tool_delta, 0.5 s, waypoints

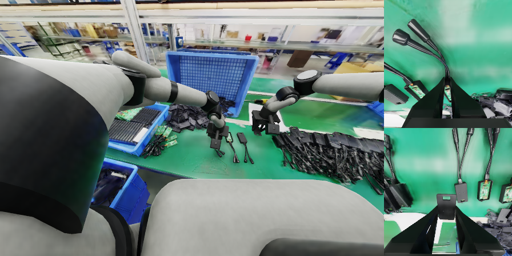R 328 392 372, 0 100 1, -98 0 18, 34. L 128 464 364, 2 100 7, -96 0 27, 11. Base. Camera 482, 0 72 70, 100 0 0

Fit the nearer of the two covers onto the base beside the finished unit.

R500500500500501501466 L501500502499499501515 B500500500
